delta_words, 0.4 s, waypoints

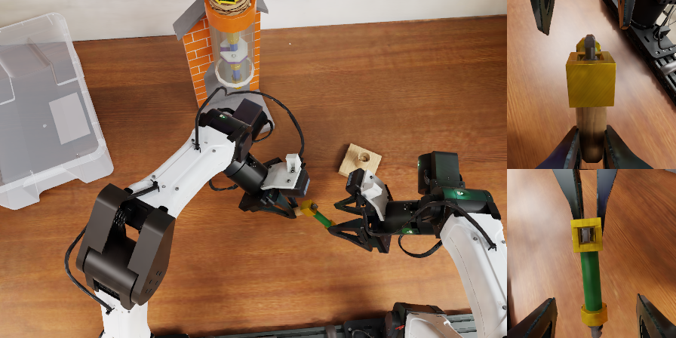R 157 743 197, -81 57 12, 34 29 89, 51. L 74 765 218, 70 58 -42, -34 -25 -91, 15. Camera 893, 0 93 37, 100 0 0

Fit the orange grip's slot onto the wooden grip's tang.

R right 12 up 6 near 1 tipaway 2 ccw 1 tipleft 1 open 1 L left 10 down 10 away 3 tipaway 1 ccw 1 tipleft 3 close 15
